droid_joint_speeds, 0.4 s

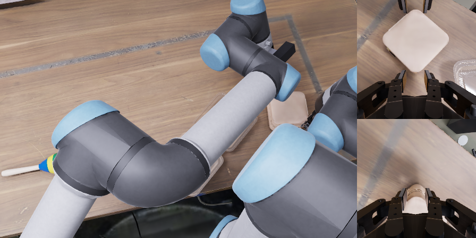R joints -230 -85 132 -138 -80 96, 400 -455 61, 15 9 -98, -55 83 -1, 32. L joints -232 -35 53 -107 -115 95, 519 -377 56, -35 -23 -91, -55 84 0, 32. Camera 7 -4 1138, 41 -10 -91, -23 -97 0

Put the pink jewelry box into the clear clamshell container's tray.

[0.02, 0.01, -0.01, -0.01, 0.00, 0.02, 0.62, -0.01, -0.01, 0.02, -0.01, 0.00, -0.01, 0.62]
